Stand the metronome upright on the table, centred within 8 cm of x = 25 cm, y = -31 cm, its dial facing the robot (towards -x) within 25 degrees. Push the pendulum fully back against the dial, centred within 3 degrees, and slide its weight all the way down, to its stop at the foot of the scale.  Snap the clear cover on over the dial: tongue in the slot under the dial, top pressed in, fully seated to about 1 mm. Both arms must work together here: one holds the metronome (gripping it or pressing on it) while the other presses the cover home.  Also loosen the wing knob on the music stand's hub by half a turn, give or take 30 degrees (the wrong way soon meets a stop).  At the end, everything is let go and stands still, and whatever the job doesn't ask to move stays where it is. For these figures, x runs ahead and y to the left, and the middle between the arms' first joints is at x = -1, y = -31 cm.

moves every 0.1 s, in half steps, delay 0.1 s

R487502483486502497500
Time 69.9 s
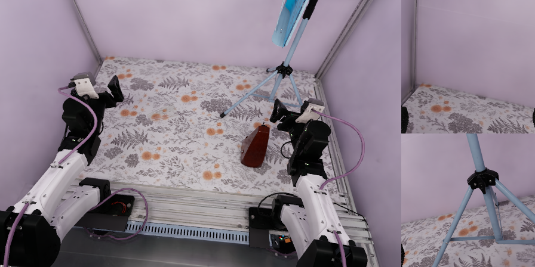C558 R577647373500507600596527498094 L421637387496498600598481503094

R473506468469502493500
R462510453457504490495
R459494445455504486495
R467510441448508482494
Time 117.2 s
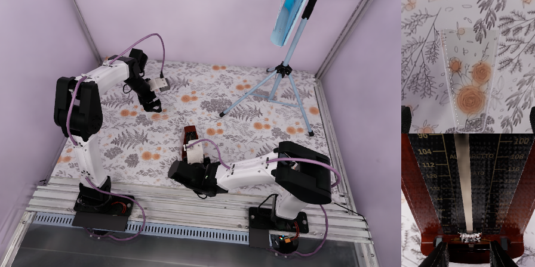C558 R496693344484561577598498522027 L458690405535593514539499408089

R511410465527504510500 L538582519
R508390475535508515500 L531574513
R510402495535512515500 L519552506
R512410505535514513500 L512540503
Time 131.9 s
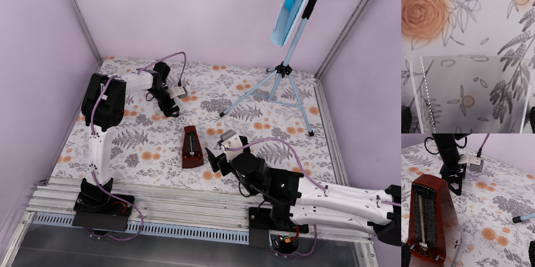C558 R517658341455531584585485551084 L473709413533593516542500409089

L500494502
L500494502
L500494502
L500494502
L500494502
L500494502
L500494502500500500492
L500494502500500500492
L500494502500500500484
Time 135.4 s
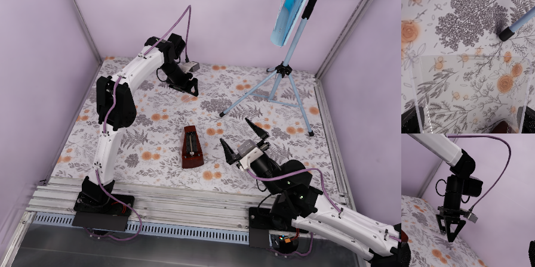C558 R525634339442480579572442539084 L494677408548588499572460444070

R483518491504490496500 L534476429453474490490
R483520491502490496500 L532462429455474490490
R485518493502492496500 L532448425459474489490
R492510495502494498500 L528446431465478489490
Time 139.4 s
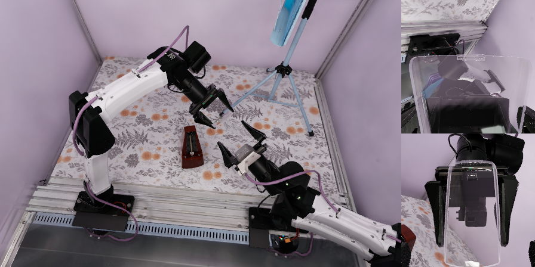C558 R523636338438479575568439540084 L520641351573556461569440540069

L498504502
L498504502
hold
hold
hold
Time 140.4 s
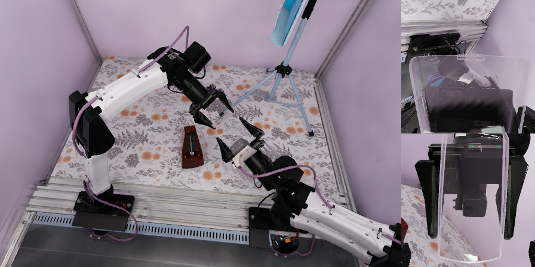C558 R522641344441486579567436538084 L520641351573556460569440540069

R480456504509490515500
R482450503509490515500
R480452504507490515500
R480454506507492513500
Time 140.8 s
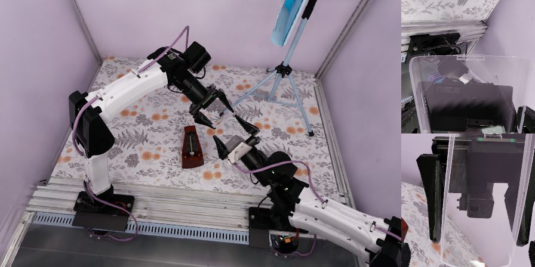C558 R520642346440486579565435539084 L520641351573556460569440540069

R480448506507492515500
R482442503509492517500
R488438501509492517500
R492440497509492517500
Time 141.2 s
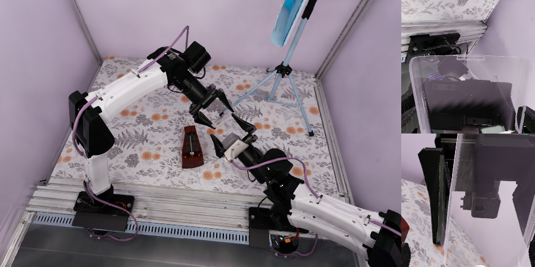C558 R518643348439488579565435540084 L520641351573556461569440541069

R491440493509492517500
R491440493509492517500
R491442493509492517500
R491442493509492515500
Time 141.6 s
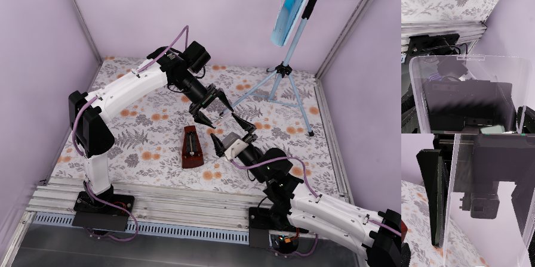C558 R518642349439486578565435540084 L520641351573556461568439541069

R494452495507494513500
R496458494507496511500 L500504498
R498466494507498509500 L500508498
R500472496507498507500 L502512498
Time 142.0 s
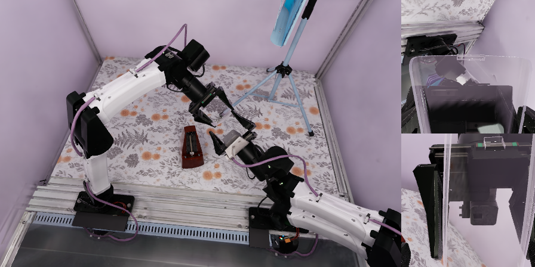C558 R517639348438484577567438541084 L520640352574555462567438540069

R502474496506500505500 L502512496496502504490
L504510500
R498534502493502491500 L504508506
R500538506493502491500 L505508508
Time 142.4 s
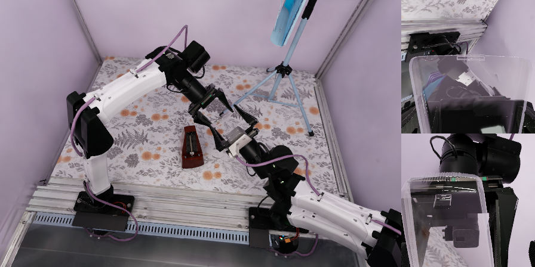C558 R517631348439475575571440538084 L520640350573556460569440541069

R500538506493502489500 L505504508
R500536504493504491500 L502500506
R498536502493502491500 L500494504
R498532504493502491500 L500492504
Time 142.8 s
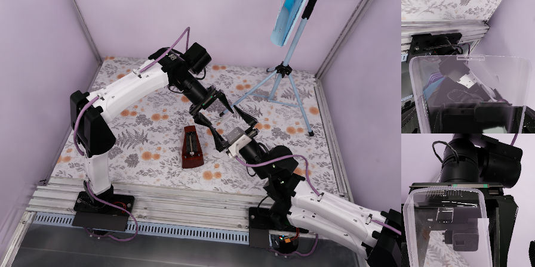C558 R517632347438476575570440538084 L520642351572557460570441541069

R500524504495502492500 L500490504
R500512504 L500492504
R502506502 L500492502
R502500502 L500492502
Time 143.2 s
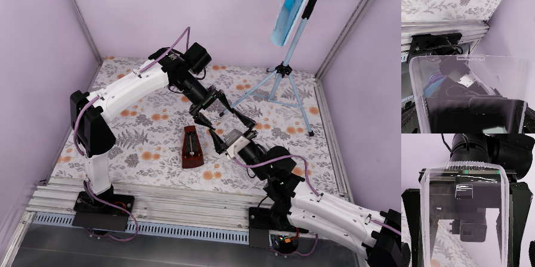C558 R517635348438480576568438540084 L520642351572557460570441541069

L500492502
L500492502
L500492500
L500494500
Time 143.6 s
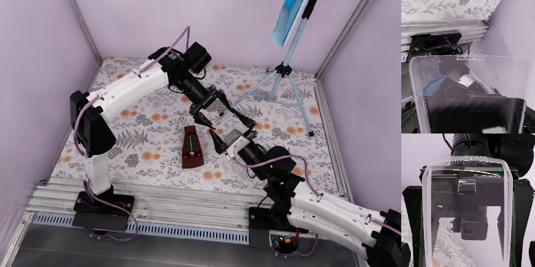C558 R517636348438480576568438539084 L520642351572556460569440540069

L500496500
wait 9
R500498500500500502460
R500498500500500502460
R500498500500500502460
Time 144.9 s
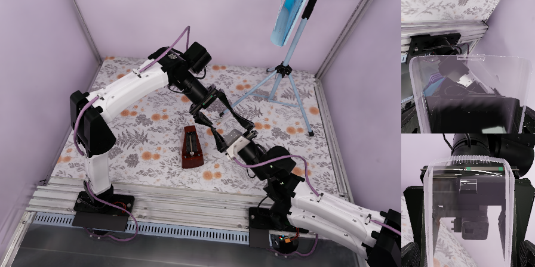C558 R517636348438480576568438539065 L521642351572556460569440540069

R502496502500500502460
R502496500500500502460
R500496500500500502460
hold
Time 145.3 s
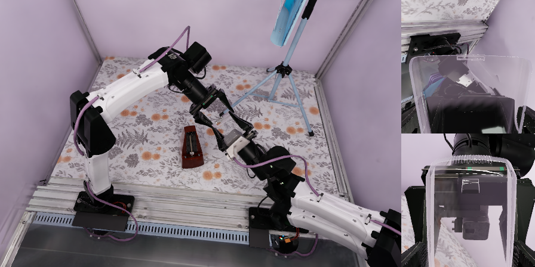C558 R517636348438480576568438540060 L521642351572556460569440540069

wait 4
L500498498500498500519
L500498498500500500519
L500500498500498500516
L500506502
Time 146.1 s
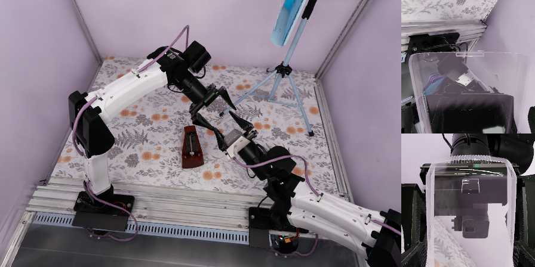C558 R517635348438480576568438539060 L520640351573556460568439540087

L502510502
L500514502
L477498510496498504500
L451482520497500506500
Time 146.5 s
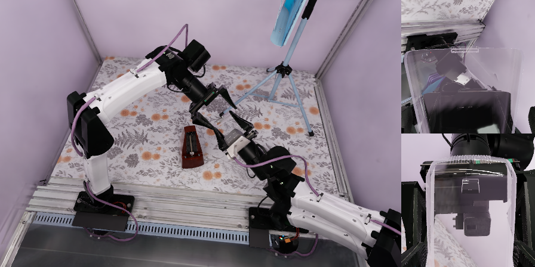C558 R517635348438479576568439539060 L520639351574555461568438539087

L453482516497500506500
R489518493490506505490 L443488493507500513500
R481536486479514512490 L440514459512502523500
R481538486479514514490 L446524448512502525500
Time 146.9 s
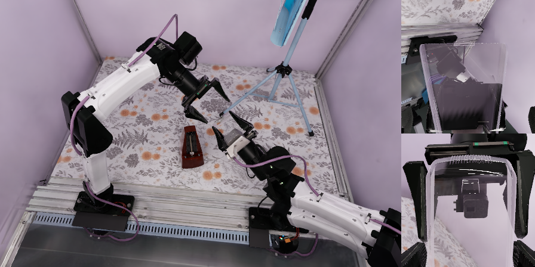C558 R516636347439480577569440540060 L514636354573558464568438540087

R487550487473522516490 L441524441521500530500
R495550492472530520490 L441530443525500534500
R493552487466534527490 L442548453530498542500
R488556481464536529490 L443558463530496548500
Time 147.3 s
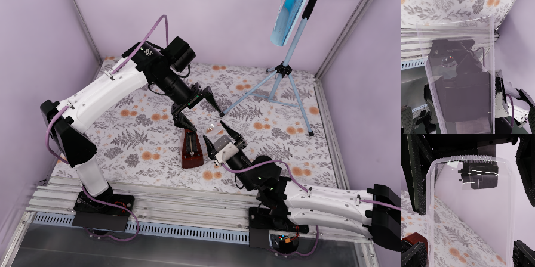C558 R510644343443488582574449544060 L507636345567568471574442533087

R495556486462540531490 L447562484532492548500
R497548486463542535490 L450564500532490550500
R497536486463542539490 L453566520532490550500
R489528485463540543490 L457566534534490549500
